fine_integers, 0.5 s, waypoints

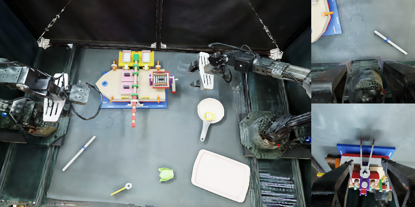R 204 -143 114, 5 44 -90, -99 -10 -10, 46. L 9 276 235, 0 -17 -99, -100 0 0, 45. Camera -208 -18 899, 35 2 -94, 6 -100 0
20386,-14297,11358,-20553,18187,3740,4648,881,27630,23549,21333,-21372,1801,4474

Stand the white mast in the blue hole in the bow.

14474,-14479,14015,-25190,11383,2754,4739,-10902,28338,18772,25173,-17151,-5158,4506
